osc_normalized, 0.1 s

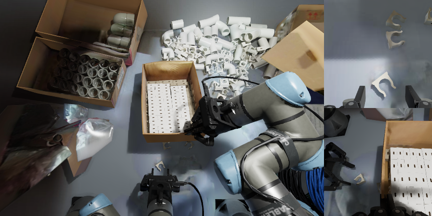R 353 -91 203, -28 58 -77, 96 11 -27, 4. L 192 2 63, 41 0 -91, -1 -100 -1, 57. Camera 352 1 771, 14 0 -99, 2 -100 0

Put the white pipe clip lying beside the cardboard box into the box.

[0.001, -0.002, -0.004, 0.000, 0.000, 0.000, 1.00, 0.021, 0.004, -0.061, -0.004, 0.000, 0.000, -0.48]
